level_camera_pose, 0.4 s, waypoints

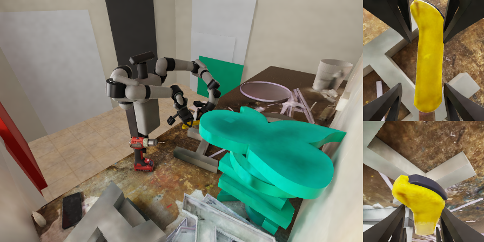R 46 619 874, 33 93 14, -37 -1 93, 39. L 112 615 899, -53 81 -24, -41 1 91, 49. Camera 804, 0 56 83, 100 0 0
R511655469533593514463499593039 L528654475447581476459501591049

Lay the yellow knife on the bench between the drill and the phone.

R510654467533593514464499593000 L534644481454586477461504592050
